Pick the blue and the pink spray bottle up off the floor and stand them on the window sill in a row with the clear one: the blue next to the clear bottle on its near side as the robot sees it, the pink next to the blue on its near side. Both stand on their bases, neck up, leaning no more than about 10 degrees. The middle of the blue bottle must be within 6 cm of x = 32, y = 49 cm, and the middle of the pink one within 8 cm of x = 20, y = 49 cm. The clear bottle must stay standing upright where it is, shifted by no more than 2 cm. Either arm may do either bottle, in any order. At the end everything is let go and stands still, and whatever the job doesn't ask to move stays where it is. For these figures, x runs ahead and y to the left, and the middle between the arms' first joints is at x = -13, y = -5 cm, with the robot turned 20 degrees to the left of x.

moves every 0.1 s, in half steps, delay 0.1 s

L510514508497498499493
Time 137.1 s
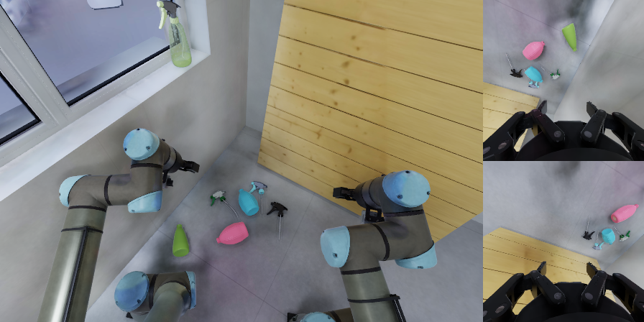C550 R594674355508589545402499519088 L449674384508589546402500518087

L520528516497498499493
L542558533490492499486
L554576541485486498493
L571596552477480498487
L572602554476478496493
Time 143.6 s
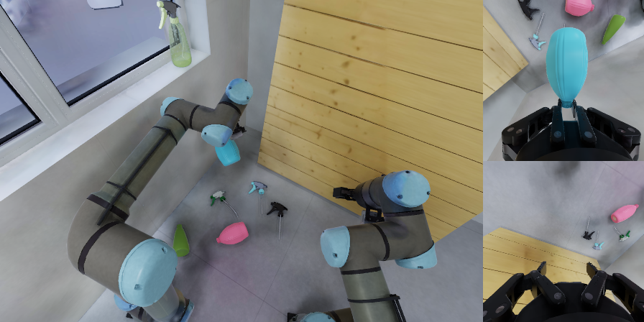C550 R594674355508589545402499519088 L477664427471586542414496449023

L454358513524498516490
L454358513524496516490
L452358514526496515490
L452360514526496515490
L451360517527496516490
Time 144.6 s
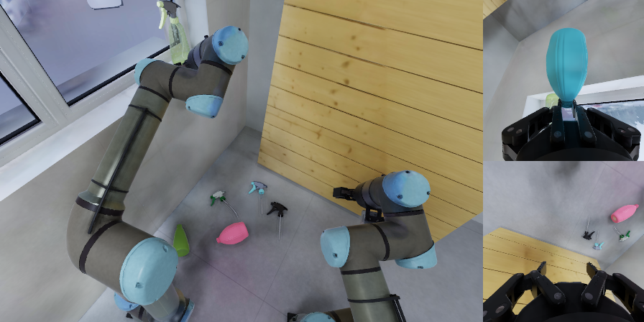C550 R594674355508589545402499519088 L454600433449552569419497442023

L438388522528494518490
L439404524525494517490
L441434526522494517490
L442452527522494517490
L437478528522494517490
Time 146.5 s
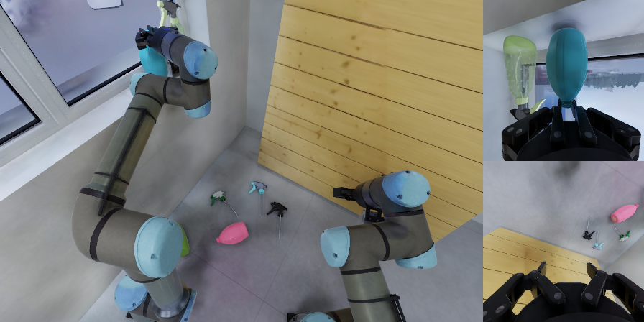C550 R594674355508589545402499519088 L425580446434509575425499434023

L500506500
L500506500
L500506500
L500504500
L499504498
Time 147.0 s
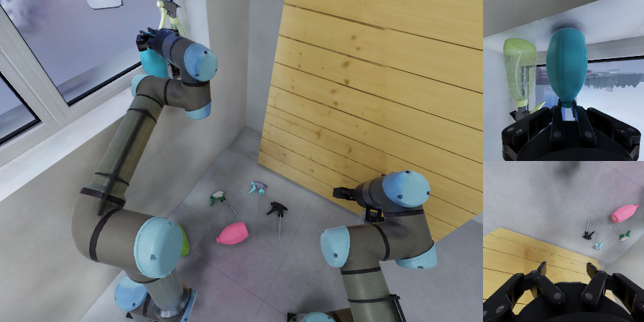C550 R594674355508589545402499519088 L425581446434509575425499434023

L500504500
L500506500
L500506500
L500508500
L500506500
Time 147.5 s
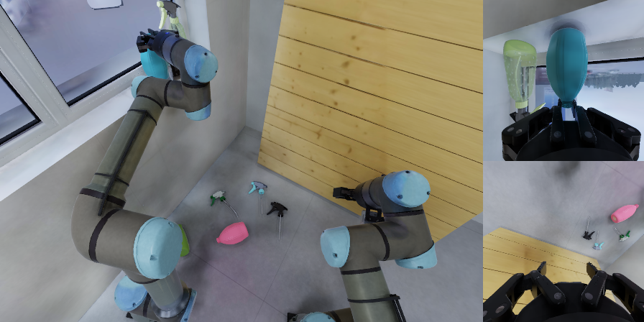C550 R594674355508589545402499519088 L425582446434509575425499434023

L500506500
L500506500
L500506500
L500504500
L500506500
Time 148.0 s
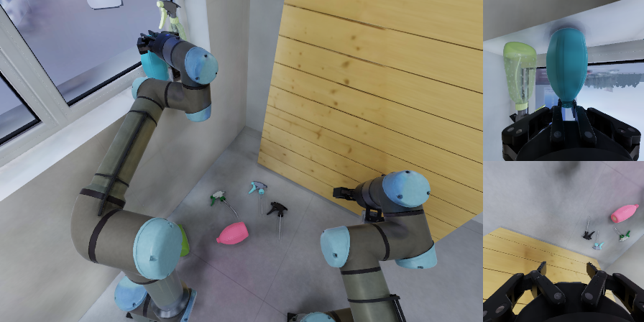C550 R594674355508589545402499519088 L425583446434509575425499434023

L500506500
L500500500
L500500500
L500498500
hold
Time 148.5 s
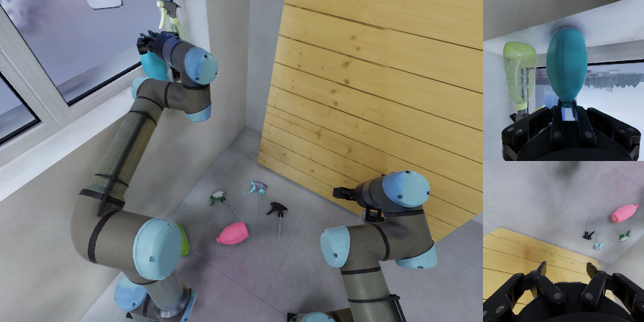C550 R594674355508589545402499519088 L425583446434509575425499434023

hold
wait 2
L500500500502500499522
L502500499502500499522
L502500499500500500522
L502502499498500501516
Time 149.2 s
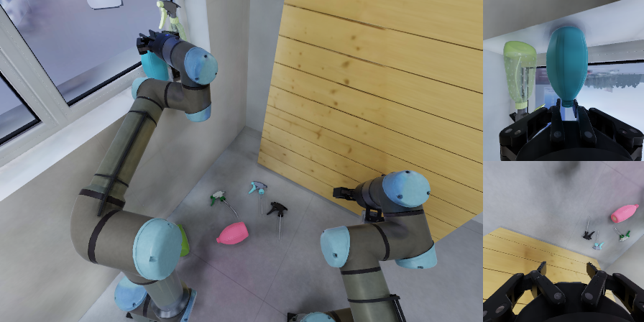C550 R594674355508589545402499519088 L425583446434508575425500434035

L513502487499500498505
L525502472
L543516449498498489500
L551528435496496486500
L553548424495494477500
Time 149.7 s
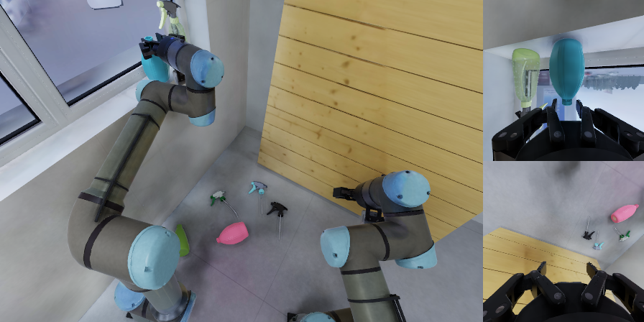C550 R594674355508589545402499519088 L431585440434512574425501433045

L550560426493492474500
L543584426491488468500
L540600425489486464500
L531616426490484461500
L529620430489482460500
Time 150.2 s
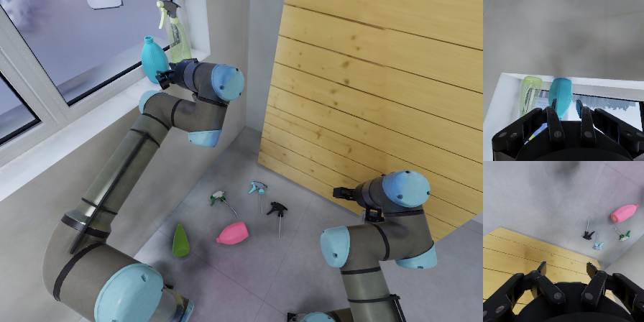C550 R594674355508589545402499519088 L441603423433533567433513427045

L525624435490480461500
L523626436488480463500
L522626437488480463500
L522626437488480463500
L523626438488478463500
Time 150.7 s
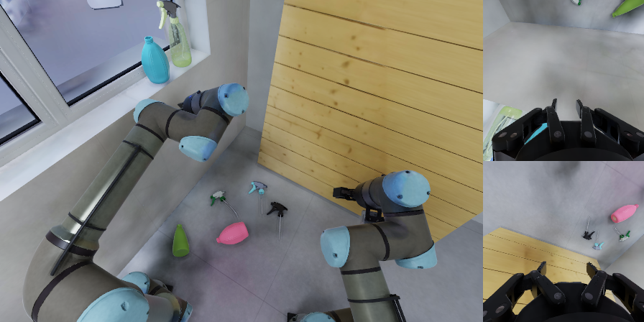C550 R594674355508589545402499519088 L447631407438558552452524416045

L523626438486478464500
L523626438485476462500
L522626437486476464500
L523626438486476464500
L523624438485476465500
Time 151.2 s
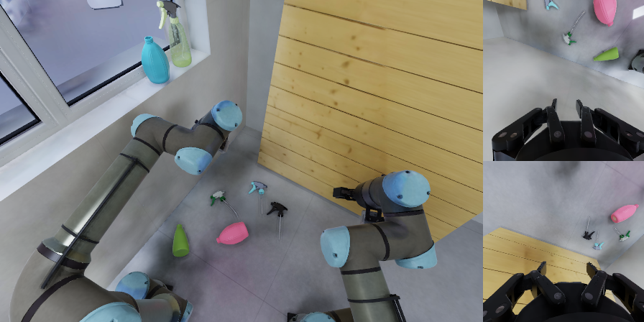C550 R594674355508589545402499519088 L452661393451580535476526406045

L524624440485476465500
L524624437486476464500
L525624439486474464500
L525624439486474464500
L526622441485474465500
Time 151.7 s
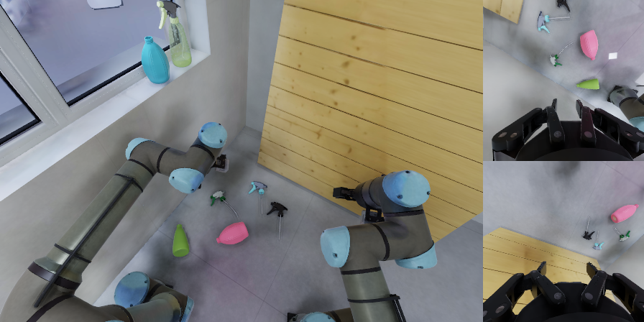C550 R594674355508589545402499519088 L458690379471594516501517402045

L526624441485476465500
L528624442485476465500
L528624442485476465500
L528624442485474465500
L527624445485474465500
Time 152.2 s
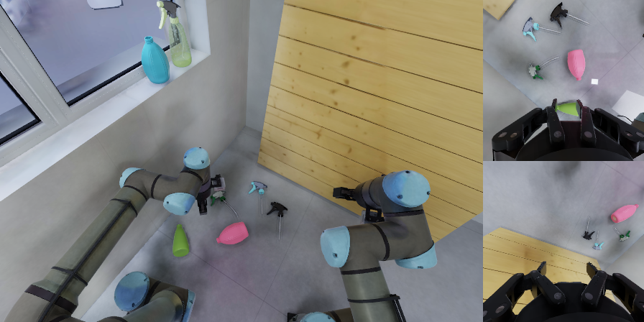C550 R594674355508589545402499519088 L464718365498600501524502403045

L528622451487476468500
L527618457489480471500
L524600466492486479500
L519584474493488485500
L515558486495494492500
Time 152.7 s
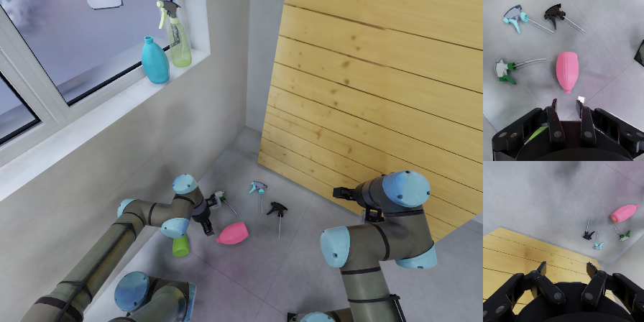C550 R594674355508589545402499519088 L470745355521598493537486408045

L511542491497496495500
L505520497
L501508497
hold
hold
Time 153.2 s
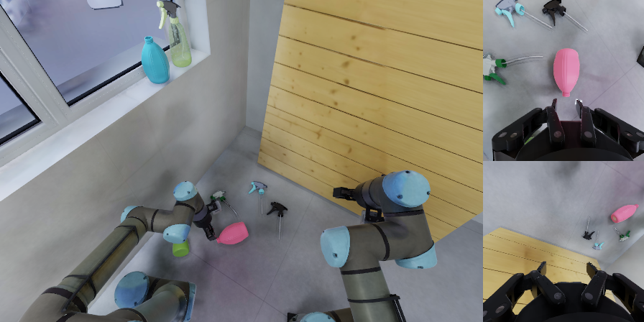C550 R594674355508589545402499519088 L472751354524597492539483410045

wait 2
L506518498
L510534496
L517558494500502500500
L520568494500504500500
L519568493
L516558495
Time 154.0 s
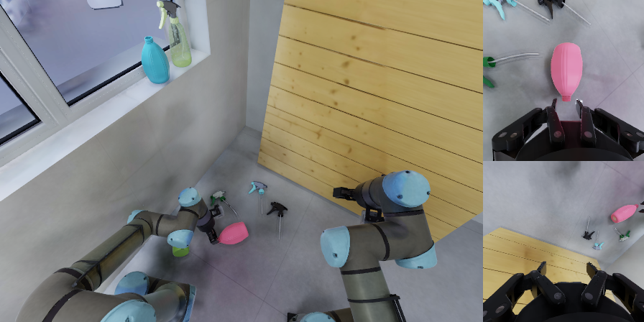C550 R594674355508589545402499519088 L475762353524597492538483409045

L510540496500500500460
L508530497500500500460
L503514498500500500460
L503506498500500500469
L501500497500500500476
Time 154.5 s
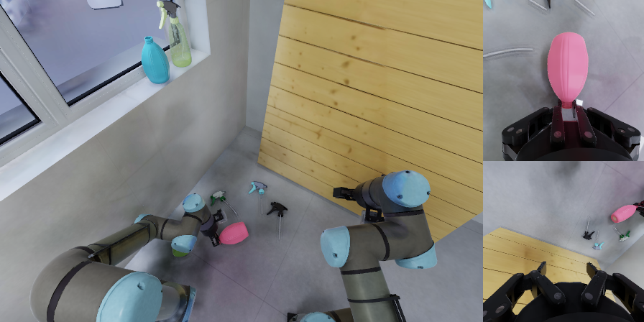C550 R594674355508589545402499519088 L477769352524597492538483409023

L499500498500500500476
L500500500500500500476
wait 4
L501480502501502502490
L501460502
L497418507503506508490
L492392510506508513490
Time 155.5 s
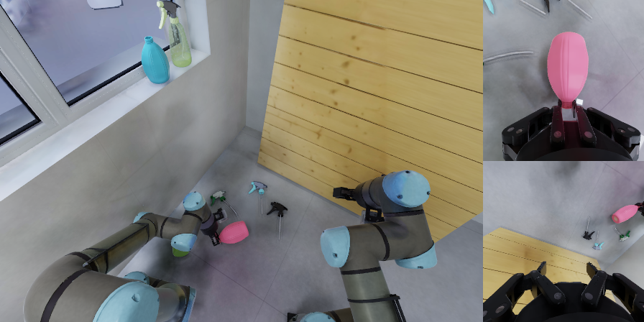C550 R594674355508589545402499519088 L477765352523597492537484408023

L486364519508514521490
L479360523510516524490
L472356530512518526490
L468360532512518526490
L466360536510520527490
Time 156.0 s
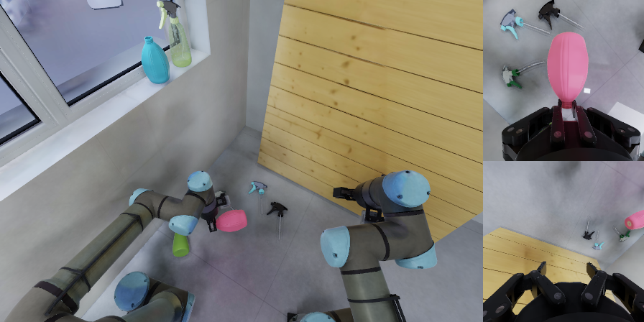C550 R594674355508589545402499519088 L473734357505600497528496404023

L466360536511520529490
L462362538511520529490
L462362538513520528490
L461362539511520529490
L461362539512520530490
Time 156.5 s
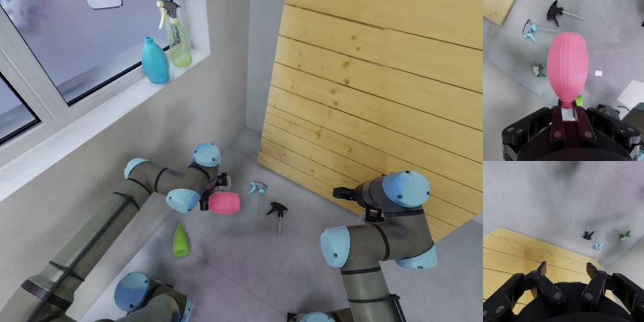C550 R594674355508589545402499519088 L464702366483598508512510401023

L459364540512518530490
L459364540511520529490
L459364540511520529490
L460364542511520529490
L460364542511518529490
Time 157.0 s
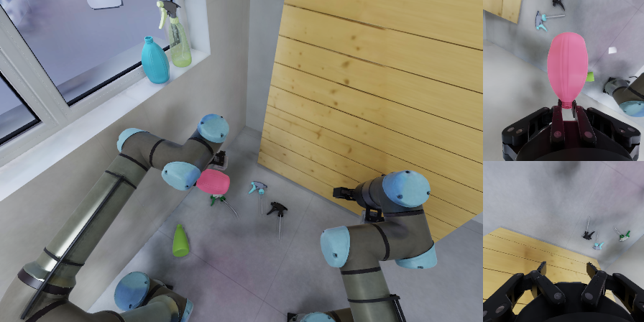C550 R594674355508589545402499519088 L455670375463591521492519402023

L460362542511518529490
L460362542512520530490
L460362542512520530490
L460364542510518531490
L462364541509518530490
